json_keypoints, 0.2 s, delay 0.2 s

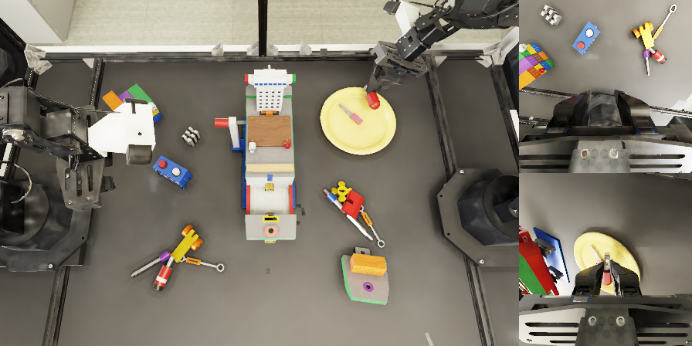R 297 -253 51, -20 48 -86, 13 -85 -51, 10. L 47 262 184, 0 -1 -100, -98 -19 0, 39. Camera -119 9 684, 32 0 -95, -1 -100 -1
{"right": {"points": [320.3, -310.4, 153.2, 294.9, -240.2, 58.1, 298.7, -265.4, 43.0]}, "left": {"points": [46.4, 263.0, 303.6, 17.5, 256.8, 183.6, 75.5, 267.8, 183.6]}}

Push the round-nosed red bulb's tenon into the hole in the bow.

{"right": {"points": [333.4, -283.9, 185.5, 315.7, -288.9, 66.5, 313.9, -308.6, 69.3]}, "left": {"points": [46.5, 263.0, 303.5, 17.9, 257.0, 183.5, 75.0, 268.0, 183.5]}}
